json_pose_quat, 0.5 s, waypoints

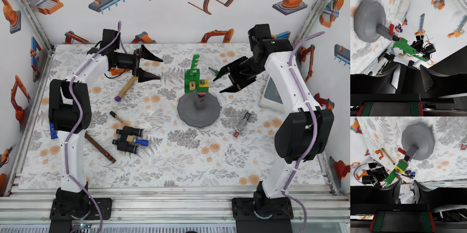R 371 -167 216, 25 42 -87, -75 -49 -45, 40. L 444 51 211, 1 -98 -20, 52 -17 84, 59. Camera -177 -3 948, 50 -1 -87, 0 -100 1
{"right": {"position": [0.371, -0.167, 0.216], "rotation": [0.250, -0.863, 0.439, -0.018], "gripper": 0.040}, "left": {"position": [0.444, 0.051, 0.211], "rotation": [0.611, 0.745, 0.210, -0.166], "gripper": 0.059}}

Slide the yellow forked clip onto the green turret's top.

{"right": {"position": [0.385, -0.186, 0.211], "rotation": [0.181, -0.895, 0.331, -0.239], "gripper": 0.039}, "left": {"gripper": 0.060}}
